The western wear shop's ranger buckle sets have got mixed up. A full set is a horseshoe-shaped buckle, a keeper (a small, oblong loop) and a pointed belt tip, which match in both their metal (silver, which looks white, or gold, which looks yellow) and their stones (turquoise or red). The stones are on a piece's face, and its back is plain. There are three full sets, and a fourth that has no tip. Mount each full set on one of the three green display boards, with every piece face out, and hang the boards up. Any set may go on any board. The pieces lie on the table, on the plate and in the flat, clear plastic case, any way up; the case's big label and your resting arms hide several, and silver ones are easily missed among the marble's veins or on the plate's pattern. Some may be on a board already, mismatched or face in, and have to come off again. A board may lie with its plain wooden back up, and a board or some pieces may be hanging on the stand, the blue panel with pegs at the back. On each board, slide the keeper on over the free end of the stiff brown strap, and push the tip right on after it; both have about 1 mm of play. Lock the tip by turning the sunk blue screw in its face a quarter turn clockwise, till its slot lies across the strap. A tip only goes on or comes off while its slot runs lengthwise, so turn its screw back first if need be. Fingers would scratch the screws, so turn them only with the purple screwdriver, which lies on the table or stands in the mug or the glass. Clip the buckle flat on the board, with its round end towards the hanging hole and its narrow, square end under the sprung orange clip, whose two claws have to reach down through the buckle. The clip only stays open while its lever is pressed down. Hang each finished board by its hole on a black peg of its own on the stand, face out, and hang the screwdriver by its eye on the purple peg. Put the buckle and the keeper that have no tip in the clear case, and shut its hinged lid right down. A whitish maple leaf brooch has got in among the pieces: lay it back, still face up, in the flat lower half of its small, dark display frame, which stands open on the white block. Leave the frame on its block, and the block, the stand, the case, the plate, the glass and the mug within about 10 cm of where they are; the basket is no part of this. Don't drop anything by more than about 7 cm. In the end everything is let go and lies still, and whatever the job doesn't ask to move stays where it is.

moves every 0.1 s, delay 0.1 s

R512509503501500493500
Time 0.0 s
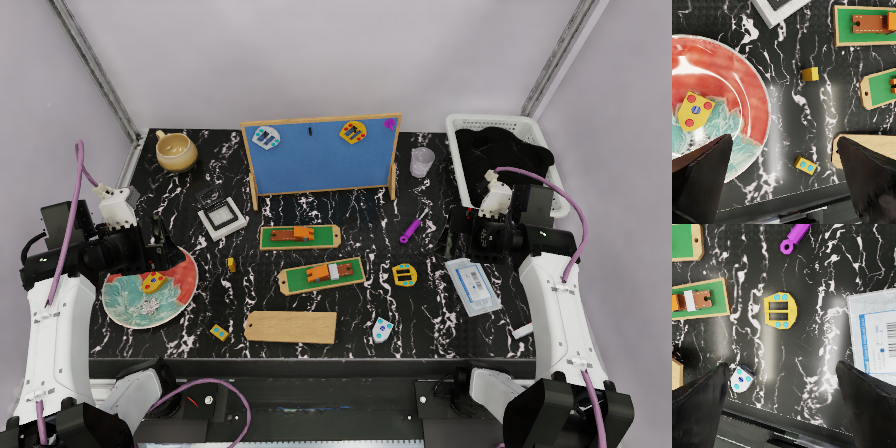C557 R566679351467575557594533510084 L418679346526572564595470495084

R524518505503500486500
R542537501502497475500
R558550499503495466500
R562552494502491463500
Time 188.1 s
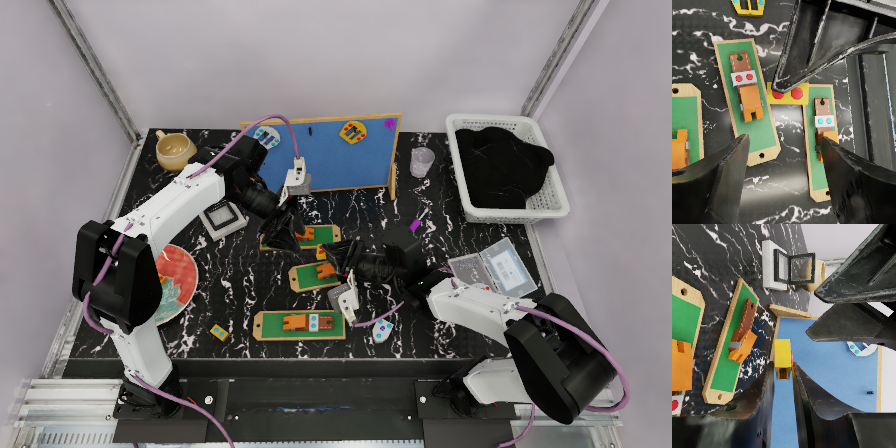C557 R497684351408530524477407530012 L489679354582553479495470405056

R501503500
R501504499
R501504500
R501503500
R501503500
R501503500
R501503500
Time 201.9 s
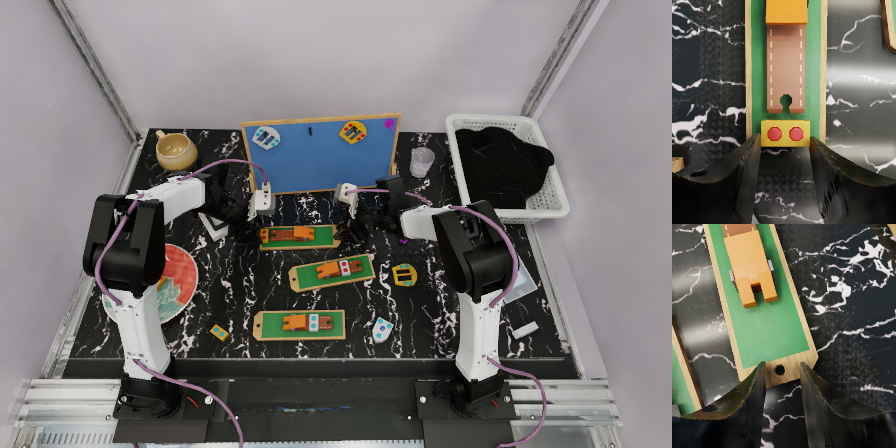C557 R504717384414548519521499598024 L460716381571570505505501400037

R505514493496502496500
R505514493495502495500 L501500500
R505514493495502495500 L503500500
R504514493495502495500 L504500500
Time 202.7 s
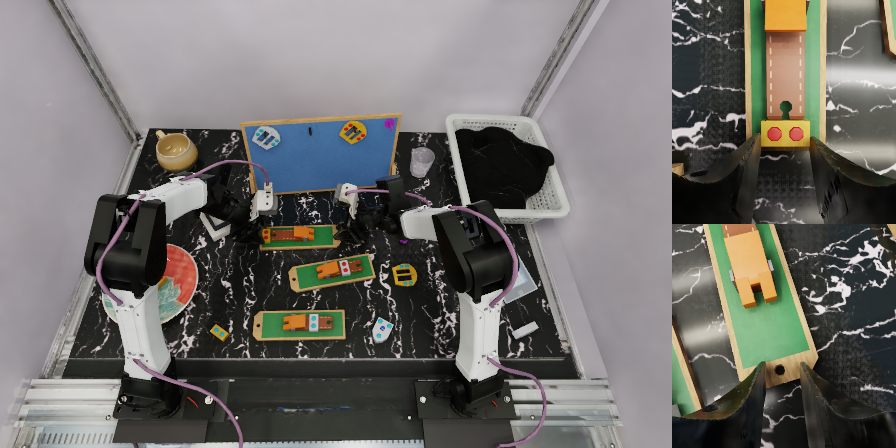C557 R504717384414547519521498598024 L462717381571570504505501400037

R505514493495502495500 L508499501
R505514493495502495500 L510499502
R505514493495502495500 L510499502
R505514493495502495500 L500500500500500500490
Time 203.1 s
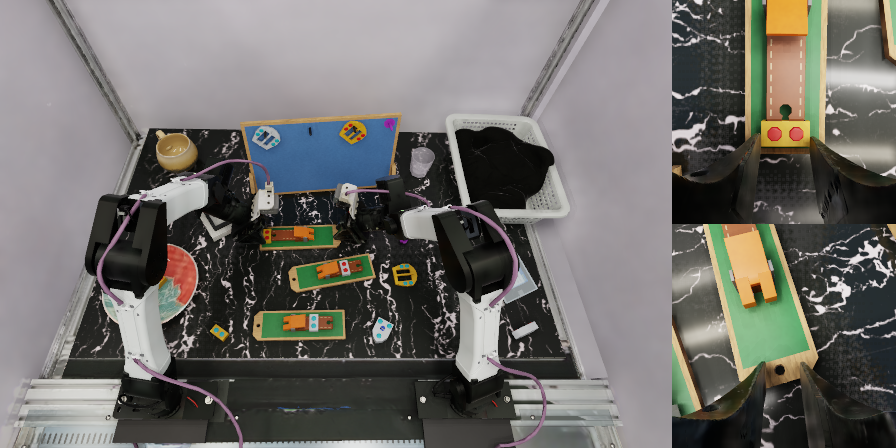C557 R504717384414547519521498598024 L462717381571570505506500400037

R505514493495502495500
R505514493495502495500
R505514493495502495500
R505514493495502495500
R505514493495502495500 L502499500
R504514493495502495500 L503499501
R505514493495502495500 L505499501
R505514493495502495500 L507499501
R505514493495502495500 L509499501
R505514493495502495500 L511499502
R505514493495502495500 L514499502
R505514493495502495500 L515499502
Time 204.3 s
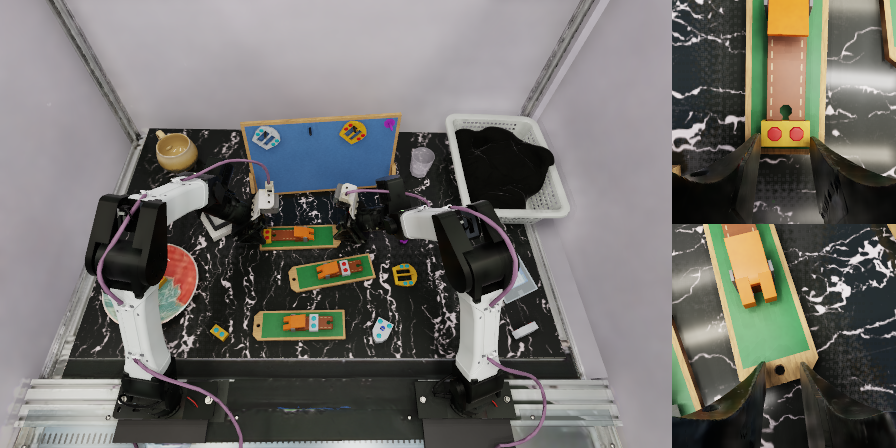C557 R504717384414547519521498598024 L462716381571570505507499400037

R505514493495502495500 L516499502
R504515493495502495500 L518500502
R505514493495502495500 L520500502502502500490
R505514493495502495500 L516500503
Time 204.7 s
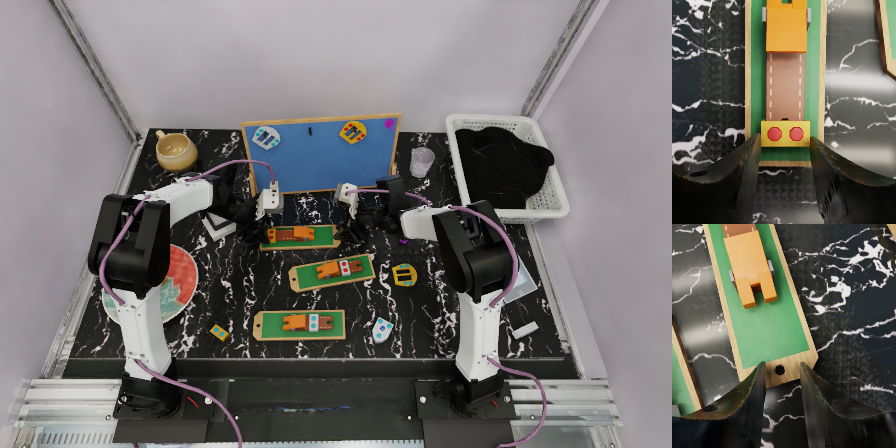C557 R504717384414547519521498598024 L466716381572570504505500400037

R505515493495502495500 L508500504
R505514493495502495500 L505500504500498501490
R505514493495502495500 L506500504
R505514493495501496500 L507500504
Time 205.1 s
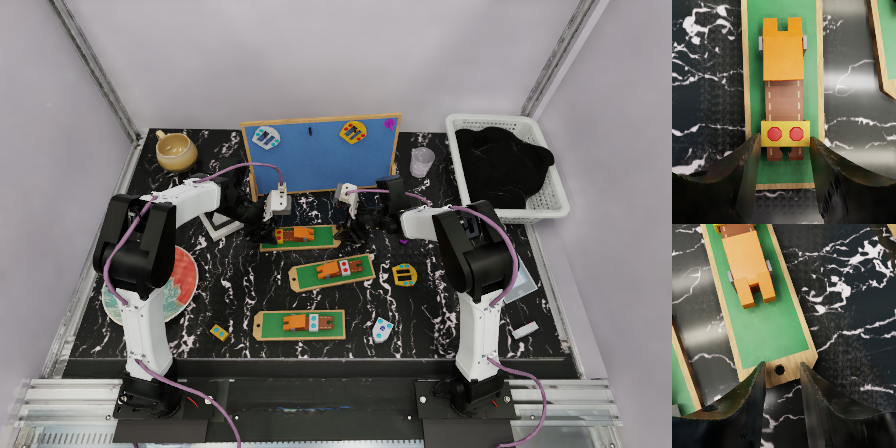C557 R504717384414547519521499598024 L470716381572569504504501400037

R505514493495501496500 L507500504
R505514493495501496500 L507500504
R505514493495501496500 L508501504
R505514493495502495500 L507501504
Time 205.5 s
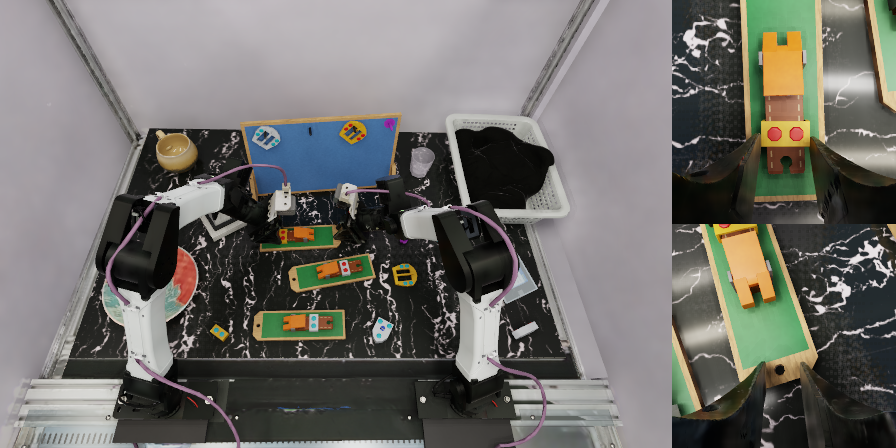C557 R504717384414547519521499598024 L473716381573569504504502400037

R505514493496502495500 L506501503500499502490
R505514493496502495500 L504501503
R505514493495501496500 L502501503
R505514493495501496500 L501501503499499503490
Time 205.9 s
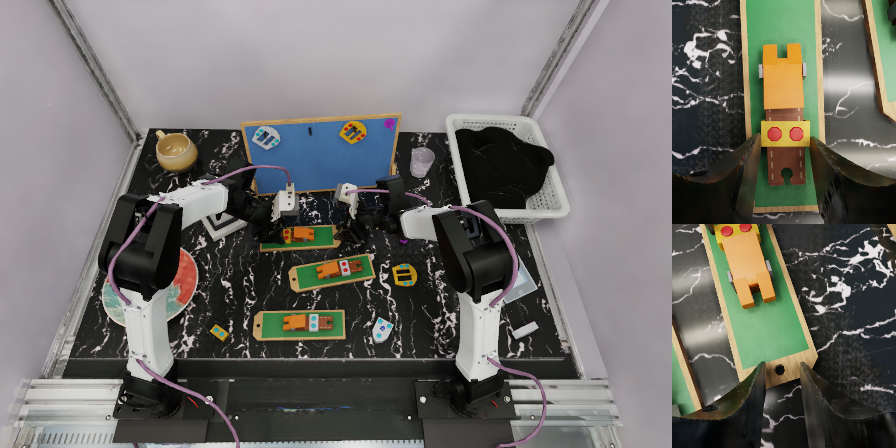C557 R504717384414547519521499598024 L475716381573568504503502400037

R505514493495501496500 L500501502499498503490
R504514493495501495500 L499501502499498503490
R505514493496502495500 L498501502499498503490
R505514493495502495500 L498501502499498503490
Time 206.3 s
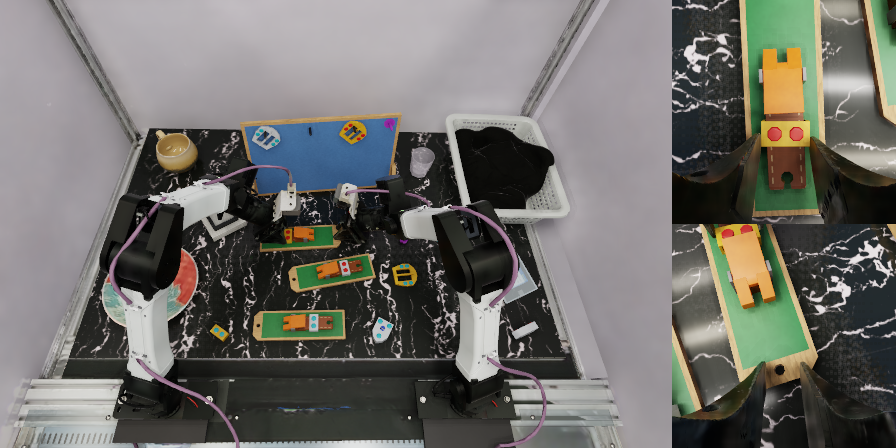C557 R504717384414547519521499598024 L476716381573568503503502400037

R505514493495502496500 L498501502499498502490
R505514493495502496500 L497501502
R505514493495501496500 L497501502
R505514493495501496500 L497501502
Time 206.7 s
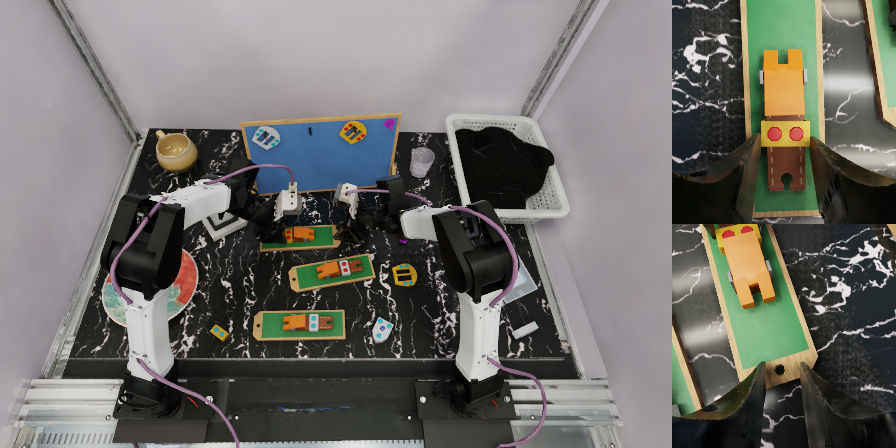C557 R504717384414547519521499598024 L476716381572569503504501400037

R505514493495501496500 L497501502
R505514493495502495500 L497501501
R505514493496502495500 L497501501
R505514493496502495500 L498501501
R505514493495501496500 L498501501
R505514493495502496500
R505514493495502496500 L499501501501500501517
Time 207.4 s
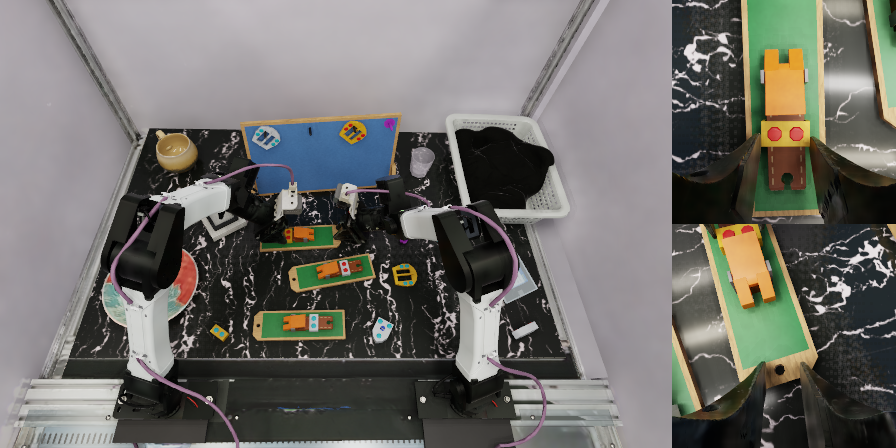C557 R504717384414547519521499598024 L476716381572569503504501400037

R505514493495501496500 L499501500500500501517
R505514493495502496500 L499500500500500501515
R505514493495501496500 L501498499
R504514493496501495500 L503496500
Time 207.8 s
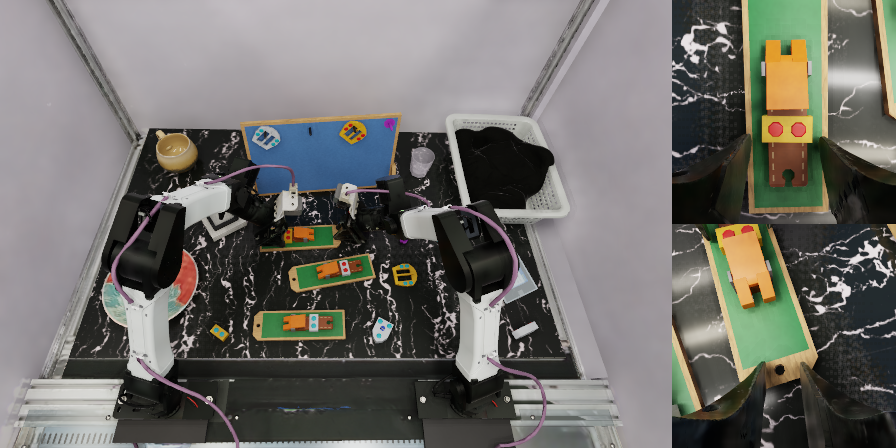C557 R504717384414547519521499598024 L475718381570571504505501400053

R505514493496502496500 L504495500
R505514493495502495500 L503495500
R505514493495502496500 L503495500
R505514493495501496500 L503495500
R505514493495501496500 L504495500
R505514493495501496500 L503496500
R504514493495501495500 L502496500
R505514493495502495500 L501497500
R505514493495502495500 L501498500
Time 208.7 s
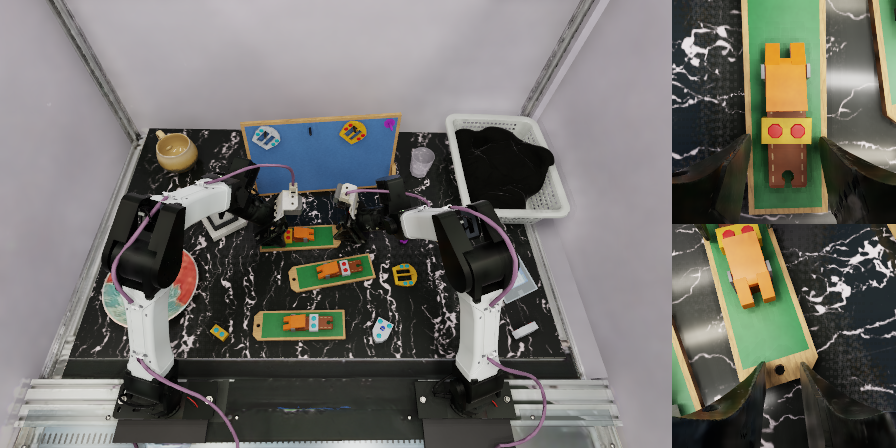C557 R504717384414547519521499598024 L475717381571571503505500400053

R505514493495502496500
R505514493495501496500
R505514493495501496500
R503508495497501497500 L497493496499500501500
R501503496498500498500 L494488492497500501500
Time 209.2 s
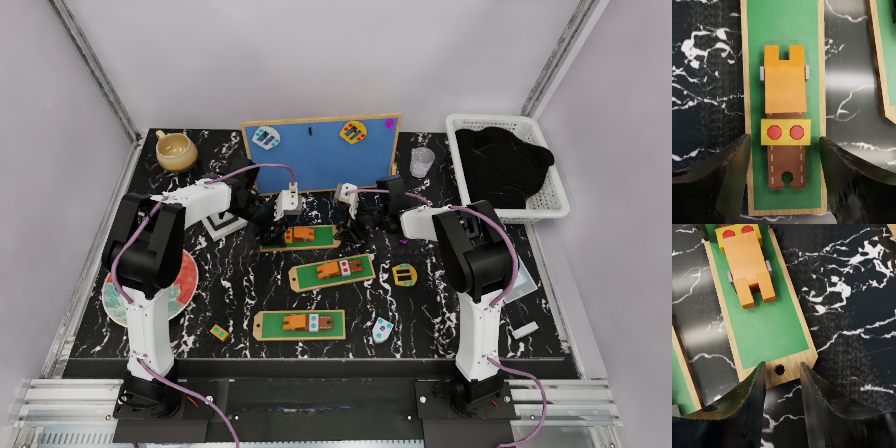C557 R504717384414547519521499598024 L475717381571570503504500400053

R501495497 L486475493497499502500
R501486497 L480462496499498503500
R501476499499500499500 L459460501500492508500
R500466502501501499500 L439465504501485512500
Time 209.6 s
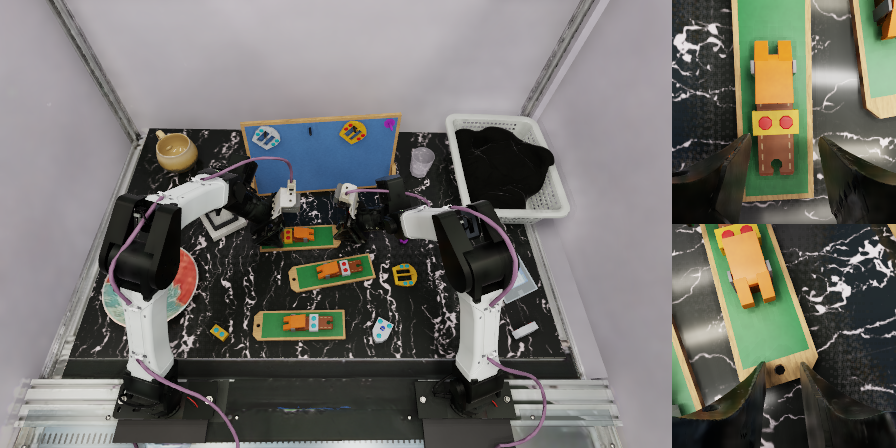C557 R504717384414548519521499598025 L473712379570571501505496400053

R500467502 L420481498498478518500
R498467504504500501500 L409496492495473522500
R496467508506500502500 L406506479491470524511
R494467510508499503500 L406512469488468524511
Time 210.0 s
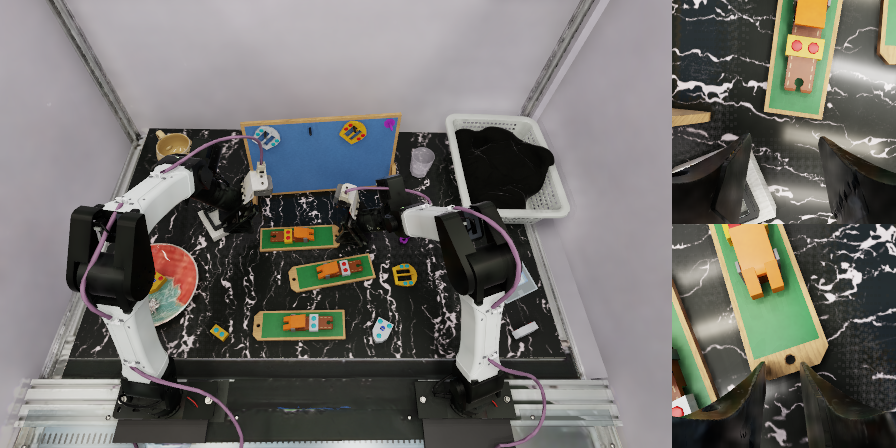C557 R506717381416552517522504597025 L453703381561578515525499403055

R494466510508499503500 L407511462487467524508
R494467511508499503500 L409509458487466524500
R494468511509499503500 L412507452487466524500
R495474510508499503500 L415506447486466523500
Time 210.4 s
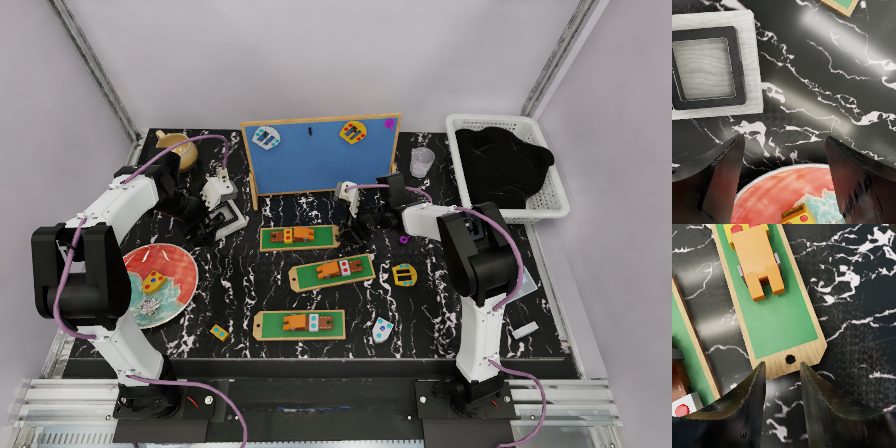C557 R506714382416551517522503597025 L427704372540589522553497415064

R497486506505499502500 L422506441486466522500
R499497503 L427505438486467521500
R499503501 L445505446488473517500
R499503500 L459504456490478512500
